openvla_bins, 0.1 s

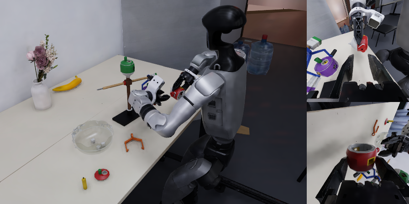R 106 -46 1215, -62 78 0, -43 -34 -84, 60. L 54 -34 1153, 67 -10 73, 66 53 -53, 33. Camera 718, 0 -85 -52

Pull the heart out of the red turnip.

128 128 128 128 128 128 134 128 128 128 128 128 129 102
